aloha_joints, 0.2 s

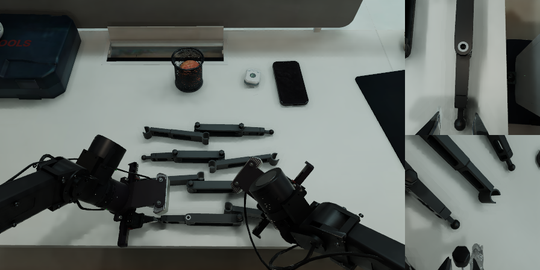R joints 47 74 41 -25 29 -18, 272 -146 91, 65 0 -76, 63 -56 54, 12. L joints -24 81 42 -33 30 60, 214 113 59, 1 -56 -83, -100 -4 1, 26. Camera 11 -12 724, 52 4 -85, 6 -100 -1
[-0.426, 1.405, 0.735, -0.577, 0.531, 1.043, 0.30, 0.816, 1.285, 0.721, -0.442, 0.509, -0.321, 0.14]

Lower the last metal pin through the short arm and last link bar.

[-0.425, 1.399, 0.736, -0.579, 0.546, 1.051, 0.30, 1.056, 1.241, 0.555, -0.109, 0.589, -0.045, 0.00]
